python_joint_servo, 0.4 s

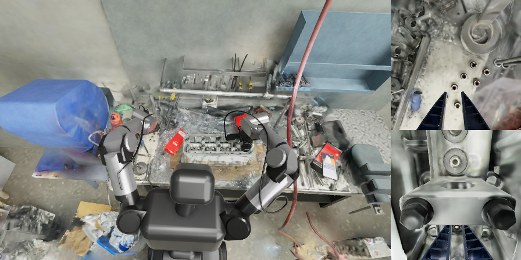R joints 44 -149 -44 -87 49 -68 19, 417 -304 103, 0 0 -100, 100 4 0, 14. L joints 45 172 29 -84 -42 -37 -138, 519 260 59, 32 12 -94, 37 -93 0, 20. Camera -169 -48 1207, 53 2 -85, 5 -100 1
right.servo_j([0.772, -2.598, -0.761, -1.524, 0.855, -1.189, 0.337])
right.gripper.move(0.014)
left.servo_j([0.789, 3.001, 0.498, -1.458, -0.725, -0.652, -2.409])
left.gripper.move(0.020)

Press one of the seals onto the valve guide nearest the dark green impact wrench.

right.servo_j([0.760, -2.591, -0.760, -1.525, 0.855, -1.200, 0.336])
right.gripper.move(0.027)
